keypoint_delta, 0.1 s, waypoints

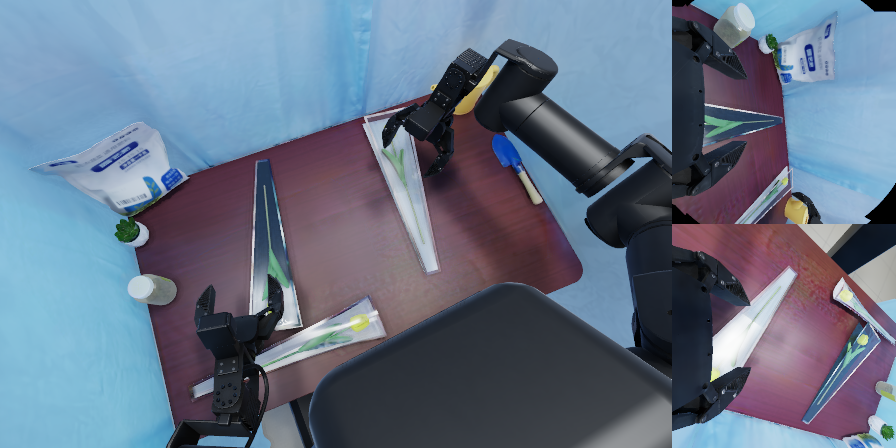R 152 740 364, -27 92 -30, -77 -2 64, 108. L -186 687 96, -16 48 86, 98 0 18, 108. Camera 836, 0 96 28, 100 0 0

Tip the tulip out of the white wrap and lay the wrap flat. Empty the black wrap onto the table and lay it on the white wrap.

R495502502539506523507506473 L504510521504512492503511496
